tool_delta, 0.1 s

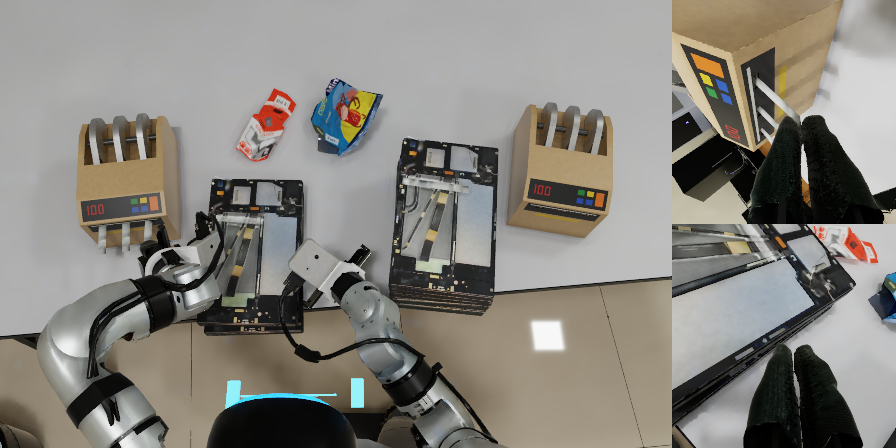R -30 862 328, -49 53 69, 61 -36 71, 0. L -277 850 327, -53 62 59, 12 74 -66, 1. Camera 944, 1 92 40, 100 -1 0

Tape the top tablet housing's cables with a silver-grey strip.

R500500500500500500500 L486529471497499500499
